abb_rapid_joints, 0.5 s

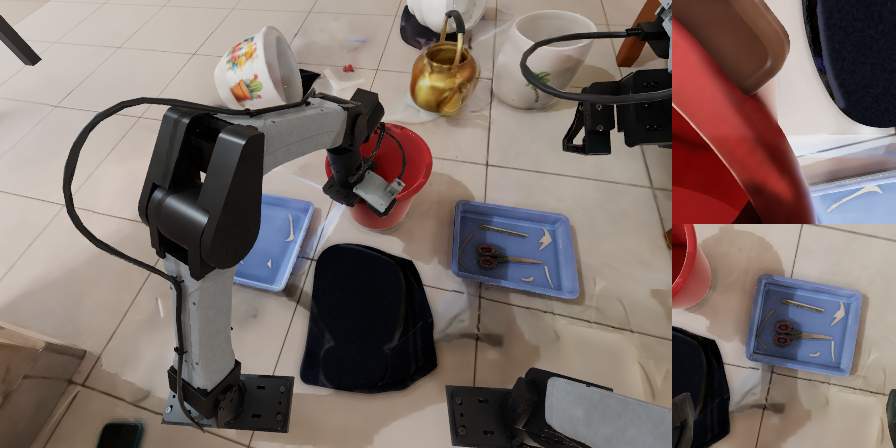R joints -13 77 97 -83 -5 -12, 275 -281 438, 46 -2 -89, 0 -100 2, 98. L joints -27 122 93 -53 1 96, 389 29 168, 12 -8 -99, -83 54 -14, 5. Camera -3 0 712, 51 11 -85, 6 -99 -9
T_ROB_R: MoveAbsJ [-13.2,77.0,97.4,-83.4,-5.0,-12.3], vmax, fine, tool0;
T_ROB_R: g_MoveTo 98.2;
T_ROB_L: MoveAbsJ [-27.2,122.4,93.0,-52.6,0.8,95.8], vmax, fine, tool0;
T_ROB_L: g_MoveTo 5.3;

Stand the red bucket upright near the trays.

T_ROB_L: MoveAbsJ [-27.7,125.5,93.1,-50.5,0.7,96.9], vmax, fine, tool0;
T_ROB_L: g_MoveTo 0.0;
